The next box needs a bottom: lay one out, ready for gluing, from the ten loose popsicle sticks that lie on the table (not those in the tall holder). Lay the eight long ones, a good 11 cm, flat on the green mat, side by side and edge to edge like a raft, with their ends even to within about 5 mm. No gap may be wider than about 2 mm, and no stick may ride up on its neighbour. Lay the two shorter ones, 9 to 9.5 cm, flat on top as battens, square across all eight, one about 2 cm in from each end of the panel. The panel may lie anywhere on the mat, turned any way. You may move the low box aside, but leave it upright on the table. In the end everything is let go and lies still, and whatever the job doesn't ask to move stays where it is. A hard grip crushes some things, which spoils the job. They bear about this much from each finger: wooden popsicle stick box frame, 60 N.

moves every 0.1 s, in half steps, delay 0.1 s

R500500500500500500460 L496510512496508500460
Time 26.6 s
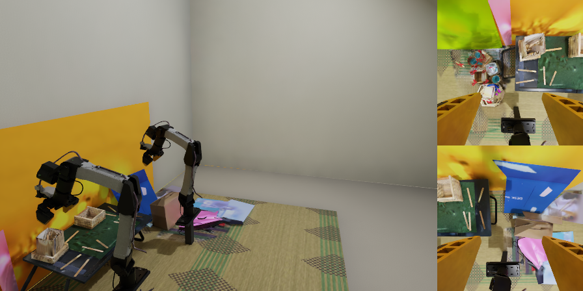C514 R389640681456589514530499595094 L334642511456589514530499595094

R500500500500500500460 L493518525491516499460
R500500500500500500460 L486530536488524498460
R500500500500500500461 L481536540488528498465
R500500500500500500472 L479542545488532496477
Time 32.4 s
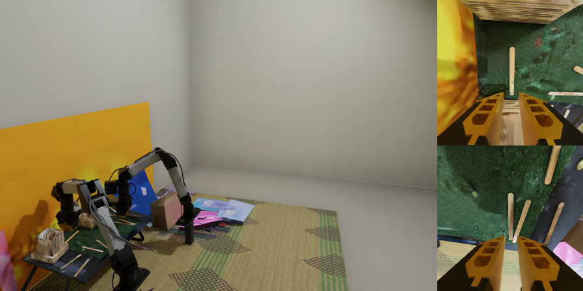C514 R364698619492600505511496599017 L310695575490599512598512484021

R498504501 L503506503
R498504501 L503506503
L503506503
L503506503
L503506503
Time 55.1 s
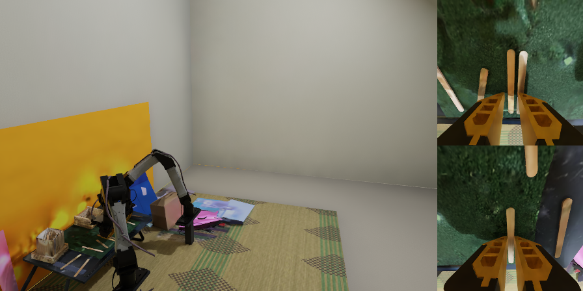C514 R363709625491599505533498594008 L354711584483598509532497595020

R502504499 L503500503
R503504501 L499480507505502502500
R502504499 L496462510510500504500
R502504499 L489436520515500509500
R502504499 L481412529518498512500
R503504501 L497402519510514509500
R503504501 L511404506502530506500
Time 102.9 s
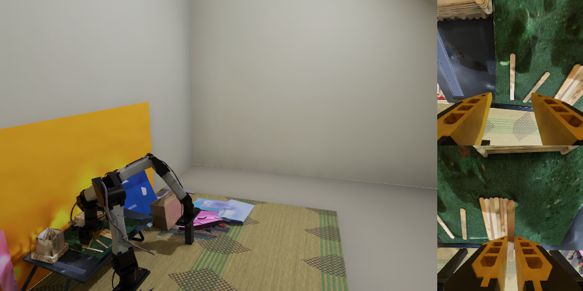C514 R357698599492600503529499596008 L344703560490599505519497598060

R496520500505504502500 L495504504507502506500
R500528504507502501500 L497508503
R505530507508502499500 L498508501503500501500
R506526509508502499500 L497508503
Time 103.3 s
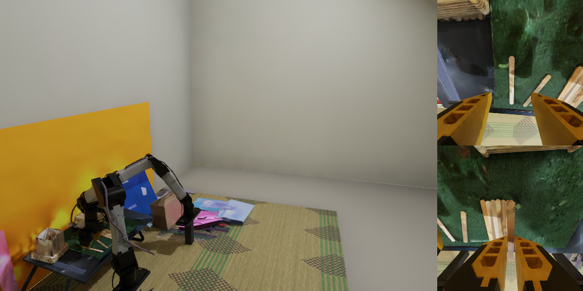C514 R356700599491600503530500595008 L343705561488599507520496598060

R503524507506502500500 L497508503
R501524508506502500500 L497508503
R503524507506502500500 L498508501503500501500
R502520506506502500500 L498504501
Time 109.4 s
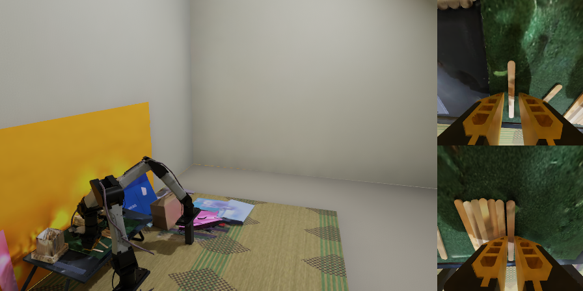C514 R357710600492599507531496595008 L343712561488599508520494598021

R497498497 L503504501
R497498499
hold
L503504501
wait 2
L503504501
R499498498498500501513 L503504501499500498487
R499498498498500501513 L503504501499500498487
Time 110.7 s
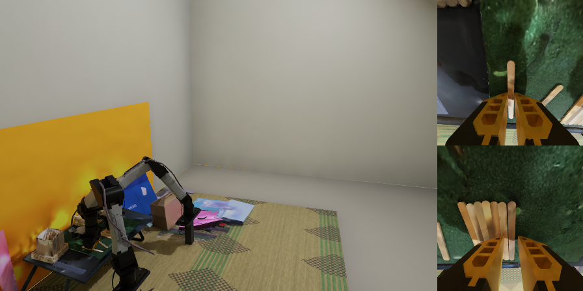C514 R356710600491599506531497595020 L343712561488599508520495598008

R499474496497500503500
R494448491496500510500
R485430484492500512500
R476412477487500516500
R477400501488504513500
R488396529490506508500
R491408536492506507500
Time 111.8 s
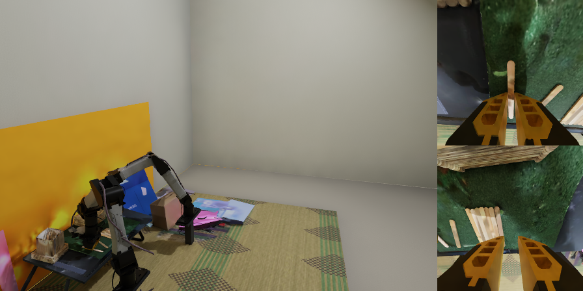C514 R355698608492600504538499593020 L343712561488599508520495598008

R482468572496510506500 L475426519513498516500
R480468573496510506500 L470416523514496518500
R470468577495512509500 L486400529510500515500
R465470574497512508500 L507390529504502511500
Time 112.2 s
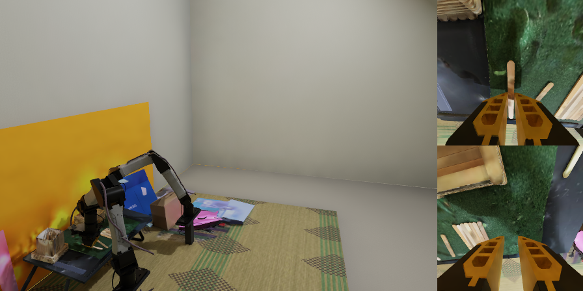C514 R353697620493600505545499589020 L342708562486599509520493598008

R463472573496512506500 L519388531502504510500
R455468576497512508500 L514418550504506511500
R449468577495512509500 L508450562504506511500
R457478569496510506500 L506474558501506508500
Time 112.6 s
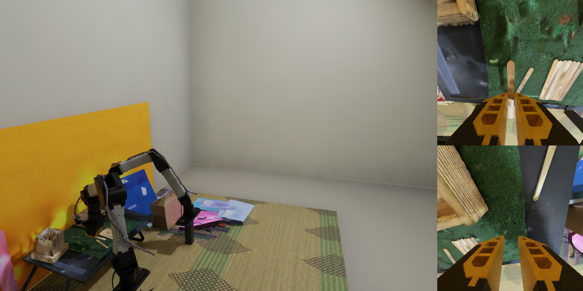C514 R347695632490599504553502585020 L346697567487599508524495597008

R457486571497510503500 L510488563498508505500
R456486572497510503500 L512490568500508504500
R460486557497508503500 L506482558503506507500
R463486554498508505500 L505480554503506507500
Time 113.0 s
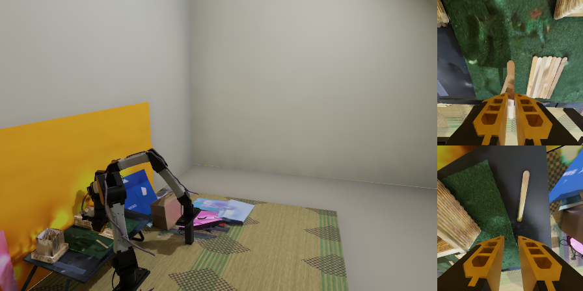C514 R341694643490599503559503581020 L350698577489599507530497595008

R463486547498508505500 L500482549503504507500
R470486538498504505500 L499484541503504507500
R480502525499502503500 L498498522502502506500
R490514513 L493504509
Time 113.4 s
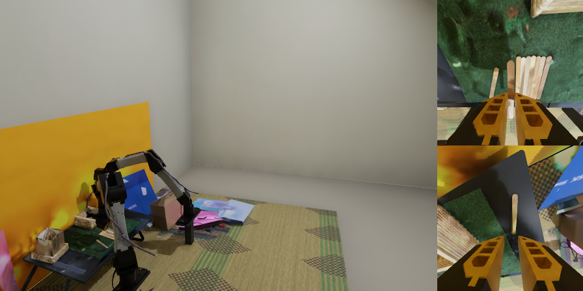C514 R337694650489599503563504578020 L351699583489599507533497594008

R492522507502500499500 L491510506
R496526506 L495516498501500502500
R502530506 L497518493
R505530507 L498516494
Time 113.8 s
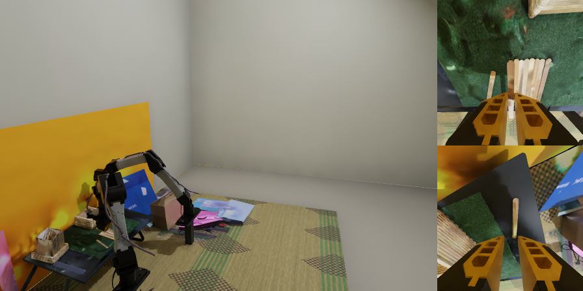C514 R336697650488599503563505578020 L351702584488599508533496594008

R505526507 L499512496
R505524507502502495500 L499512496
R503522507 L499512496500500500500
R501518508 L499508496
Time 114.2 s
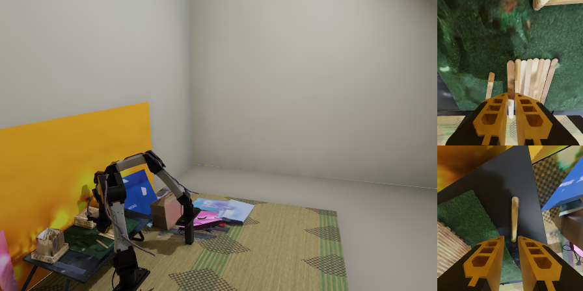C514 R337700650490599503563504578020 L351705584488599508533497594008

R501514508 L499502496
R501510508 L497496497
R501508508 L497496499
R501508508 L497496499
R501508508 L497494499
R501508508 L497494499
R502508510 L497494499
R501508508 L497494499
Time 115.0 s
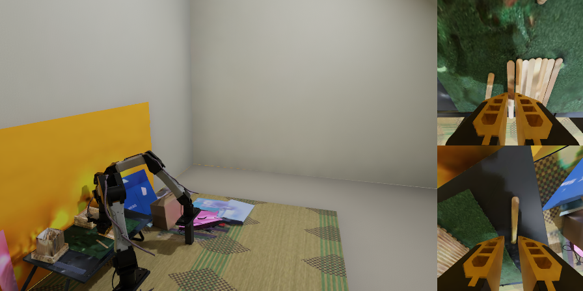C514 R337701650490599503563504578020 L351706584489599507533497594008

R500504506 L497494499
R500502506 L497496499
R500502506 L497496499
R500502506 L497494499
R500502506 L497494499
R500502506 L497494499
R500502504 L497494499
R500500504 L496494500
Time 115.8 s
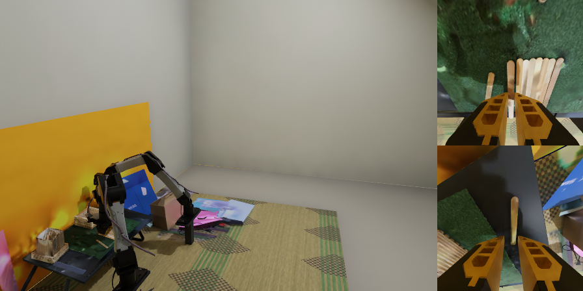C514 R337702650491600504563503578020 L351707584489599507533497594008

L496492500
L496492500
L496492500
L496494500
L496492500
L496492500
L496494500
L496494500
L496492500
L496492500
L497494499
R500506500 L498500501
R499512503 L498506501
R501518502 L498510501
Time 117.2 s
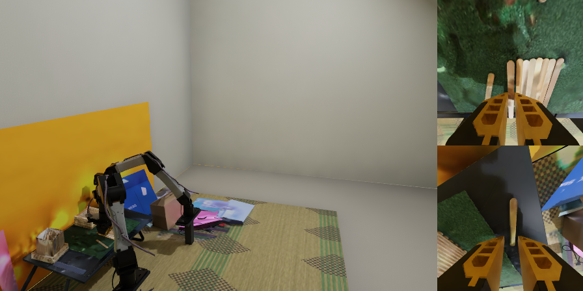C514 R336702651490599504563503577020 L351707584489599507533497594008

R503522503 L500514500
R503524503 L500516500
R503522503499502498500 L502520499
R503514501 L502516499
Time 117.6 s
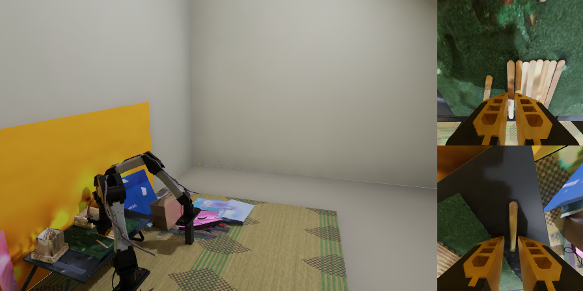C514 R336705651490599504564503577020 L351708584488599508533496594008

R504510500 L503512497
R504510500 L502506499
R504510500 L502504499
R504510500 L502504499
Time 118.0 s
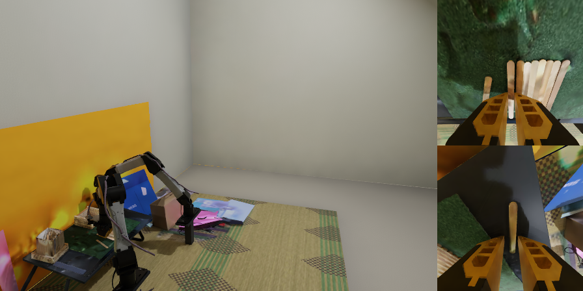C514 R336705651490599504564503577020 L351710584488599508533496594008

R504510500 L502504499
R504510500 L502504499
R504510500 L502504499
R504510500 L502504499
R504510500 L502504499
R504510500
R504510500
R504510500
R504510500 L498480505505498502540
R504510500 L493458509509500507540
R504510500 L486434519513498510540
R504510500 L478410526516496513540
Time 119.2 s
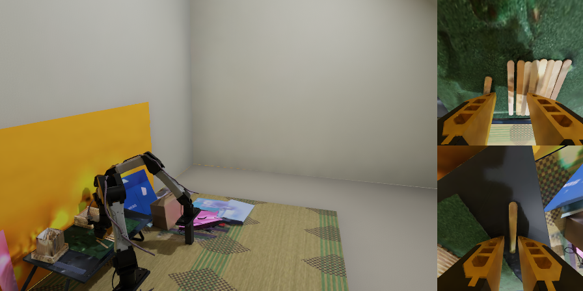C514 R336705651490599504564503577020 L351710584488599508533496594052

R504510500 L495392530513498512537
R504510500 L513386527508498510517
R504510500 L518424534505498507500
R504510500 L517462547505498507500
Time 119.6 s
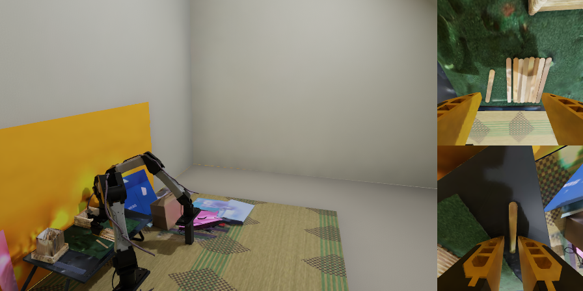C514 R336705651490599504564503577020 L352701585488599507533497594093

R504510500 L510484548505496507500
R504510500 L506500543502494506500
R504510500 L502512525500496504500
R504510500 L497512514501498502500
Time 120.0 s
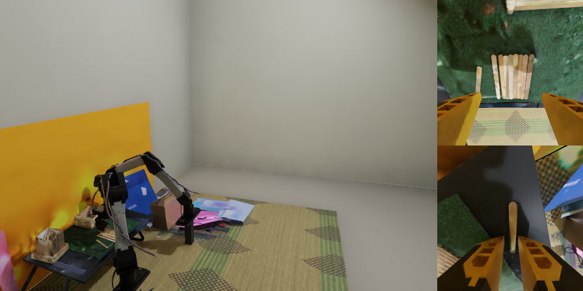C514 R336705651490599504564503577020 L355700591488599508533496594093

R504510500 L493512509
R504510500 L494514502
R504510500 L499518496498500501500
R504510500 L501520493
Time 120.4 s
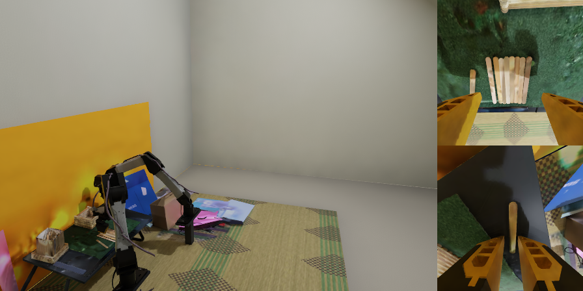C514 R336705651490599504564503577020 L355703593487599509533495594093

R504510500 L500518496496500500500
R504510500 L500516496
R504510500 L499516496
R504510500 L499510498
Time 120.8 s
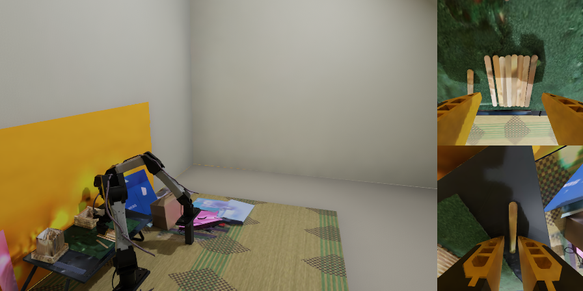C514 R336705651490599504564503577020 L355706592488599508532496595093

R504510500 L499504498
R504510500
R504510500
R504510500
R504510500
R504510500
R504510500
R504510500 L497508499
R504510500 L497514499
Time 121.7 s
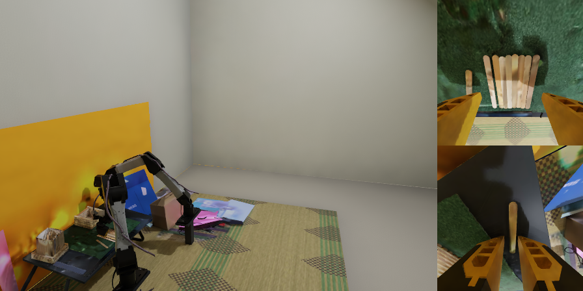C514 R336705651490599504564503577020 L355707592488599508532496595093

R504510500 L497520499
R504510500 L497520499497500499500
R504510500 L497518499
R504510500 L496518500
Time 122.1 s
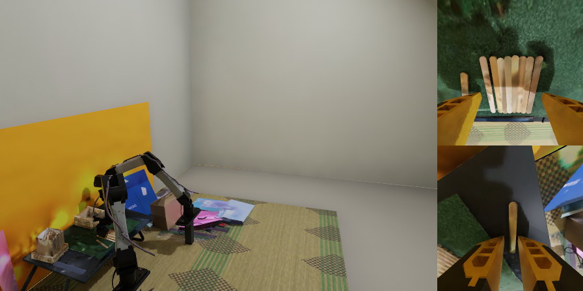C514 R336705651490599504564503577020 L355710592488599507532497595093

R504510500 L496512500
R504510500 L497508497
R504510500 L497504497
R504510500 L497504497
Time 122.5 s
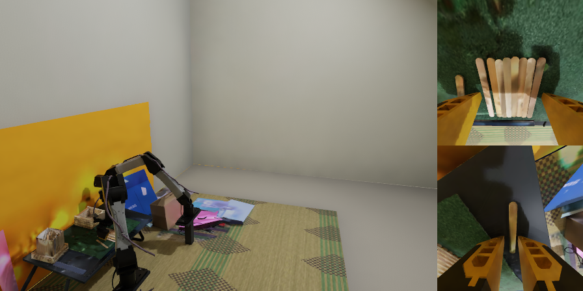C514 R336705651490599504564503577020 L355711592488599507533497595093

R504510500 L497504497
R504510500 L497504497
R504510500 L497504497
R504510500 L497504497
R504510500 L497504497
R504510500 L497504497500498500475
R504510500 L497504497500500500475
R504510500 L498504494499500498488
R504510500 L498504494
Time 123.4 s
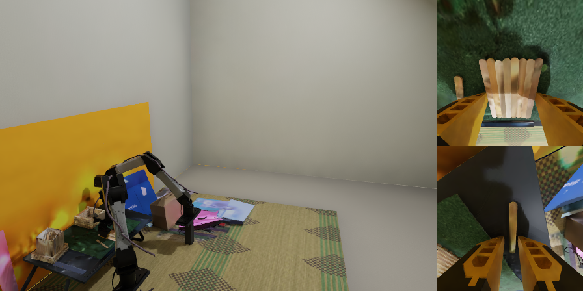C514 R336705651490599504564503577020 L355711593488599508533496594071

R504510500 L498504494
R504510500 L498502494
R504510500 L498504494
R504510500 L498502494
R504510500 L498504494
R504510500 L498504494
R504510500 L498504494
R504510500 L498504494
R504510500 L498502494
R504510500 L498502494
R504510500 L499502496
R504510500 L498502494
R504510500 L498502494
R504510500 L498502494
R504510500 L497480503505500502508
R504510500 L494458511510500504508
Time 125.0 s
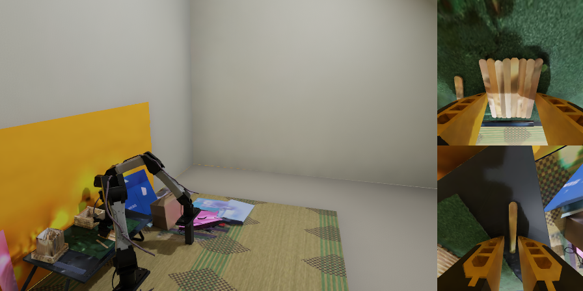C514 R336705651490599504564503577020 L355711593488599508533496594073

R504510500 L488434518514498507505
R504510500 L481410527518496512500
R504510500 L488402503513504510500
R504510500 L497400475509510507500
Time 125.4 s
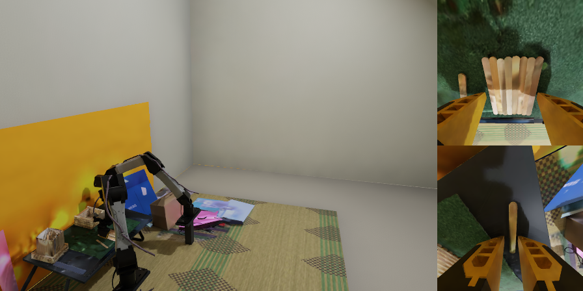C514 R336705651490599504564503577020 L355709592489599508533496594078

R504510500 L506410450502518506500
R504510500 L507432458501516504500
R504510500 L503460447502524506500
R504510500 L494480436503532507500
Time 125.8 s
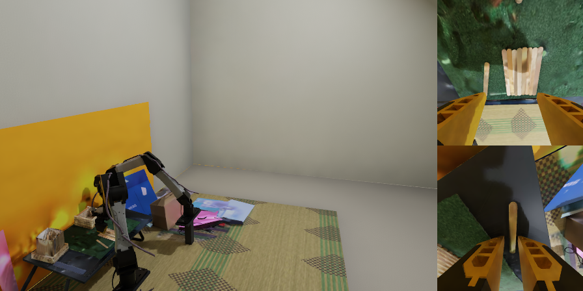C514 R336705651490599504564503577020 L356700585489599507539498592078

R504510500 L491480441505530507500
R504510500 L489480446505532507500
R504510500 L492484454505532507500
R504510500 L494484464505526507500
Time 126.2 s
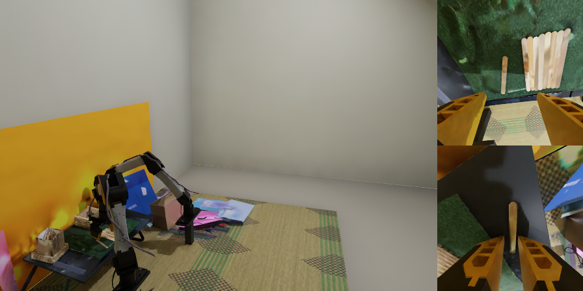C514 R336705651490599504564503577020 L355702573489599506550501586078

R504510500 L495494487506518504500
R504510500 L495502504508512503500
R504510500 L497508508505506502500
R504510500 L498510505
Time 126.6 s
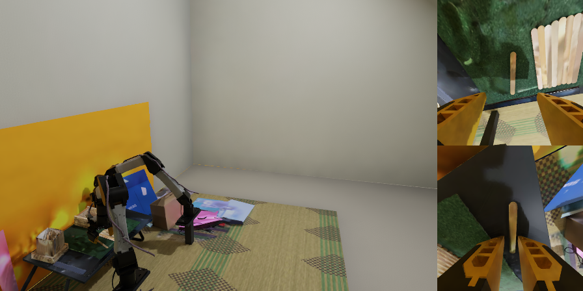C514 R336705651490599504564503577020 L354704569488599507557502582078

R504510500 L500512504
R504510500 L500514504
R504510500 L500514504
R504510500 L498512505501500497500
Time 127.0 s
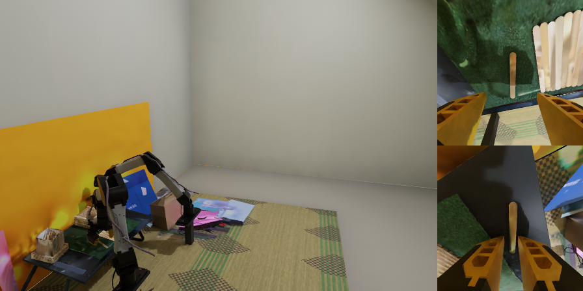C514 R336705651490599504564503577020 L354707569488599507558501581078

R504510500 L500512504
R504510500 L500508504
R504510500 L499500507
R504510500 L500496506
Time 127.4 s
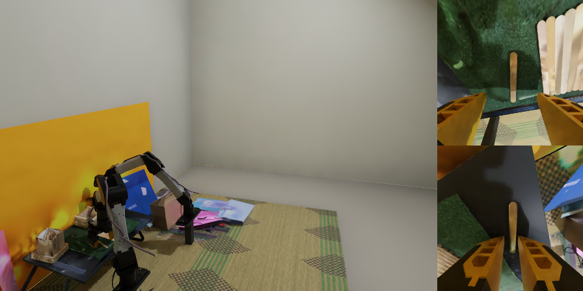C514 R336705651490599504564503577020 L354709569488599506558502581078

R504510500 L499496507
R504510500 L499496507
R504510500 L499496507
R504510500 L499494507
R504510500 L499494507
R504510500 L500494506
R504510500 L500494506
R504510500 L498494505
R504510500 L500494504
R504510500 L498494505
R504510500 L500494504
R504510500 L500494506
R504510500 L500494506
R504510500 L500494504
R504510500 L500494506
R504510500 L500494506
R504510500 L500494506
R504510500 L500494506
R504510500 L500494506
R504510500 L500494504
R504510500 L500494504
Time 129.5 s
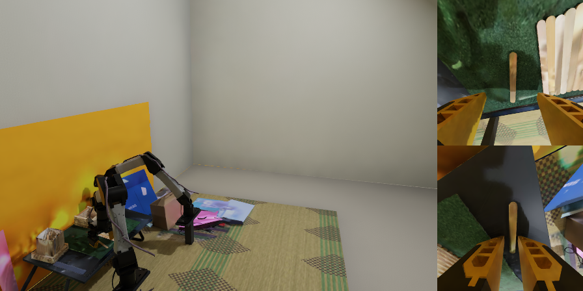C514 R336705651490599504564503577020 L354709569489599506558501581078

R504510500 L500494504
R504510500 L497494503
R504510500 L497496503501500502460
R504510500 L497494503501500502460
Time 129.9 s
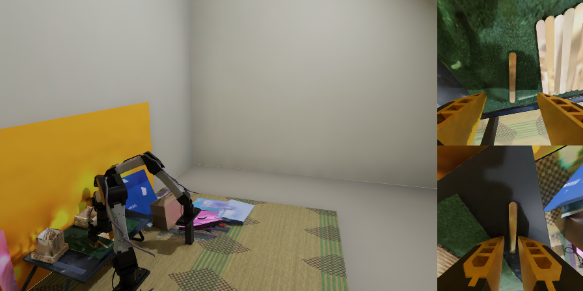C514 R336705651490599504564503577020 L354709569489599507558501581068

R504510500 L497494503501500502463
R504510500 L497494503501500502481
R504510500 L497494503501500502491
R504510500 L497494503
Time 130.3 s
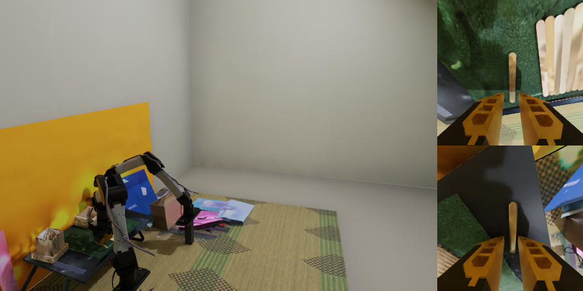C514 R336705651490599504564503577020 L354709569489599507558501581021

R504510500 L497494503
R504510500 L497494503
R504510500 L498502505
R504510500 L498508505
R504510500 L496514506
R504510500 L500520504
R504510500 L503526501
